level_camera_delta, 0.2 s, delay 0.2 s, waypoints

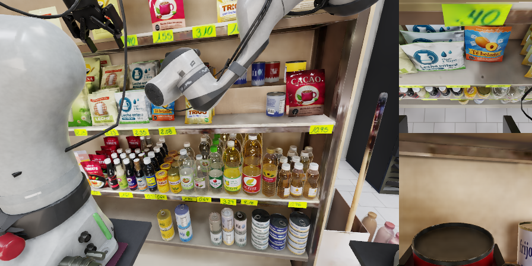R 7 51 820, 41 -10 91, 91 -1 -41, 68. L -268 -45 599, 9 89 45, 98 -1 -19, 88. Camera 242, -4 38 92, 100 10 0

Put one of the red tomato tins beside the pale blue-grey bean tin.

R542479469502501500460
